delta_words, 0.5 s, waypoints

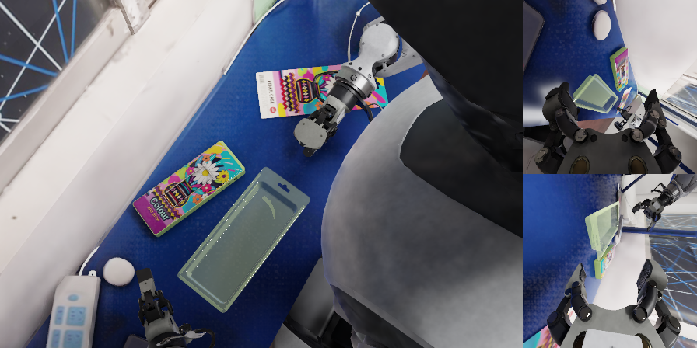R 86 843 341, -59 26 -77, -17 -97 -20, 96. L -172 797 54, -30 71 64, -29 -71 64, 120. Camera 938, 0 95 33, 100 0 0

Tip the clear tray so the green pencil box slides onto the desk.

R right 2 up 30 away 13 tipaway 3 tipright 1 open 24 L right 0 open 1
